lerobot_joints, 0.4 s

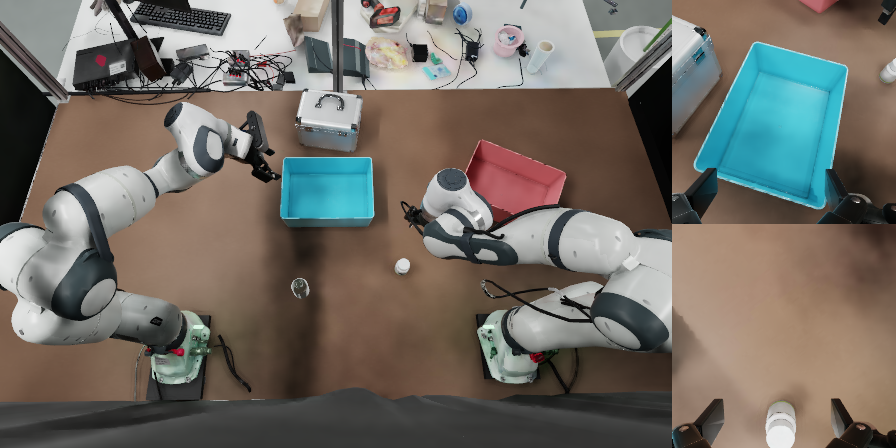R joints 23 -13 21 -154 8 141 72, 291 -257 157, -2 -1 -100, -57 -82 2, 88. L joints -12 -9 -16 -135 -47 139 80, 461 205 292, 9 -55 -83, -96 -27 7, 88. Camera -143 13 1315, 37 1 -93, 0 -100 -1
{"right_j1.pos": 22.5, "right_j2.pos": -12.6, "right_j3.pos": 20.8, "right_j4.pos": -154.5, "right_j5.pos": 7.5, "right_j6.pos": 141.3, "right_j7.pos": 71.8, "right_grip.pos": 100, "left_j1.pos": -11.7, "left_j2.pos": -8.7, "left_j3.pos": -15.9, "left_j4.pos": -135.4, "left_j5.pos": -47.4, "left_j6.pos": 138.9, "left_j7.pos": 79.7, "left_grip.pos": 100}

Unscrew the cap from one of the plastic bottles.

{"right_j1.pos": 25.8, "right_j2.pos": -12.3, "right_j3.pos": 26.8, "right_j4.pos": -158.3, "right_j5.pos": 10.0, "right_j6.pos": 146.8, "right_j7.pos": 82.6, "right_grip.pos": 100, "left_j1.pos": -14.5, "left_j2.pos": -4.9, "left_j3.pos": -16.7, "left_j4.pos": -135.0, "left_j5.pos": -55.0, "left_j6.pos": 140.4, "left_j7.pos": 93.4, "left_grip.pos": 100}
